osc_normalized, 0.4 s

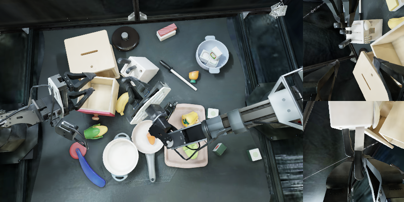R 108 30 161, 85 47 -24, -52 67 -53, 11. L 102 142 181, 46 -78 -43, -29 33 -90, 60. Camera -97 -12 714, 24 -3 -97, -9 -100 1

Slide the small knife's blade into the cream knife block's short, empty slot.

[0.039, -0.043, -0.085, 0.000, 0.000, 0.000, 0.76, 0.000, 0.000, 0.000, 0.000, 0.000, 0.000, -0.98]
